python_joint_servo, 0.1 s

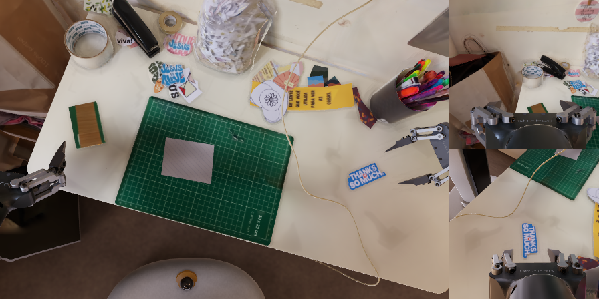R joints -21 26 -27 68 12 24 -87, 402 -398 53, -16 48 -86, 94 33 1, 62. L joints 94 -35 -23 -137 -64 31 -42, 431 231 157, 82 -9 -56, -13 -99 -3, 102. Camera 303 2 700, 20 -11 -97, -2 -99 11
right.servo_j([-0.359, 0.460, -0.471, 1.191, 0.217, 0.426, -1.526])
right.gripper.move(0.062)
left.servo_j([1.638, -0.612, -0.403, -2.396, -1.115, 0.535, -0.739])
left.gripper.move(0.102)

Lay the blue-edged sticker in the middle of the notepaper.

right.servo_j([-0.301, 0.477, -0.548, 1.165, 0.220, 0.465, -1.528])
